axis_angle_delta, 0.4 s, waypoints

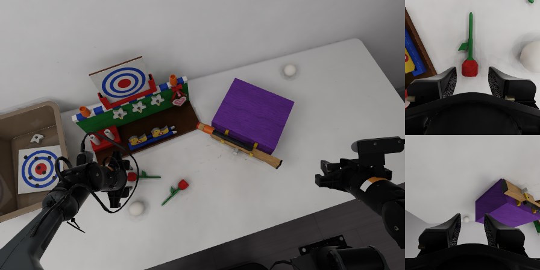R 200 -341 199, 58 -14 -80, 21 98 -2, 38. L 358 146 40, 19 -20 -96, -93 28 -24, 46. Camera 130 -7 767, 37 -11 -92, -30 -96 0

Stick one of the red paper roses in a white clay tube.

right position: 0.0 0.0 0.0; gripper: 3.8
left position: 0.6 -0.6 -1.6; rotation: 0.00 -0.76 -0.64 1.3; gripper: 4.6
